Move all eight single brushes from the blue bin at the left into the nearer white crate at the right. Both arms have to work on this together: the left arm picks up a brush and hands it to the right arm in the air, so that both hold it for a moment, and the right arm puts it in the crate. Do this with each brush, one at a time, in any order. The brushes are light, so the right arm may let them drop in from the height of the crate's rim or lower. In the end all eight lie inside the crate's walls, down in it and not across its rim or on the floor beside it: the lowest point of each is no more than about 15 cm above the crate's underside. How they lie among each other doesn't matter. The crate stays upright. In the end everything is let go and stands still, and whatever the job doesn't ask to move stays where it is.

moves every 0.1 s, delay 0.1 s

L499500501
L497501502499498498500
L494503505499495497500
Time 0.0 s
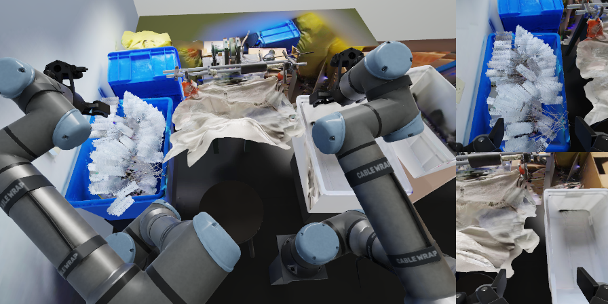C556 R582651395500588547600499502088 L396650382495588547600501509088

L490505509498491494500
L486507514497487492500
L481510518496484490500
L477513523495480488500
L474516527494477487500
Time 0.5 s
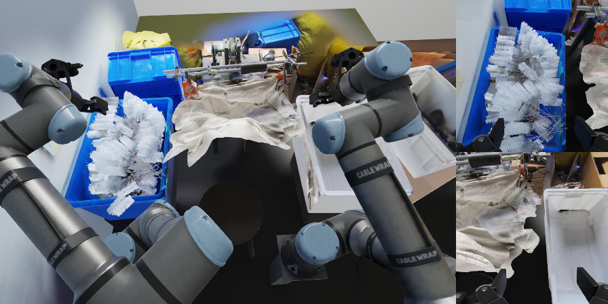C556 R582651395500588547600499502088 L393652386496590544598494521088

L472520531493474486500
L470525535492472485500
L469529538491469485500
L469534541490467485500
L469539544489465485500
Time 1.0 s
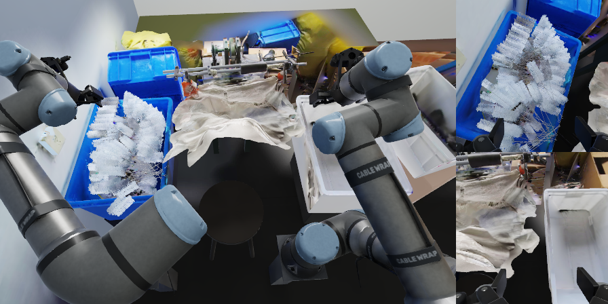C556 R582651395500588547600499502088 L384659396499594535585483549088

L470543547488464486500
L471548548488463487500
L473552549488463489500
L475556549488463490500
L478558549488463492500
